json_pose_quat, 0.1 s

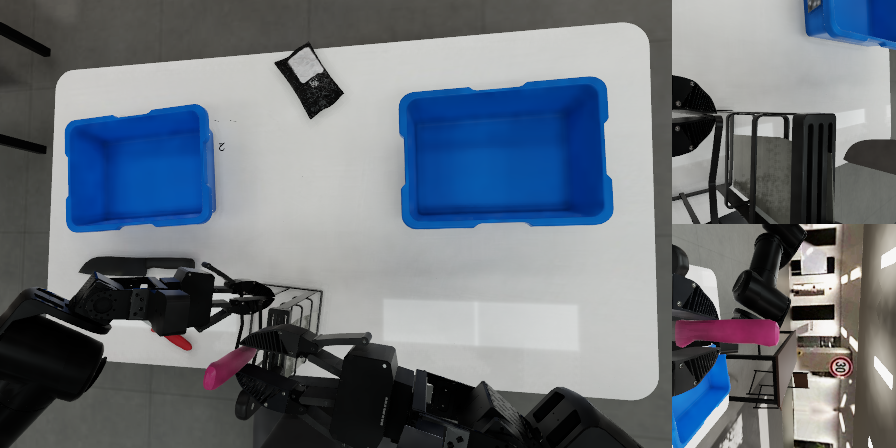R 328 -51 343, 18 98 -7, 98 -18 0, 25. L 352 27 111, -8 -69 -72, -99 10 1, 2. Camera 450 -200 702, 4 18 -98, 1 -98 -18
{"right": {"position": [0.328, -0.051, 0.343], "rotation": [0.435, -0.561, -0.468, -0.527], "gripper": 0.025}, "left": {"position": [0.352, 0.027, 0.111], "rotation": [0.282, 0.623, -0.685, 0.249], "gripper": 0.002}}

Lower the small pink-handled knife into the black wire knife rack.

{"right": {"position": [0.329, -0.045, 0.337], "rotation": [0.444, -0.554, -0.459, -0.535], "gripper": 0.000}, "left": {"gripper": 0.000}}
